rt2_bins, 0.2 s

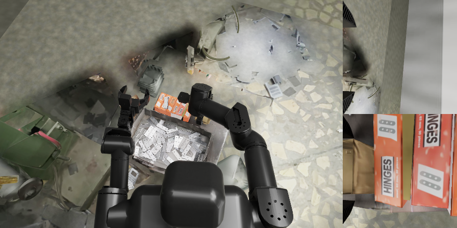R 508 -117 11, -6 -14 -99, 93 -37 0, 91. L 583 224 217, 96 -16 -25, -16 -99 1, 94. Camera 17 45 1310, 36 1 -93, 1 -100 -1

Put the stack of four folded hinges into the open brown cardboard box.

0 128 129 135 128 128 128 11 128 128 128 128 128 128 0
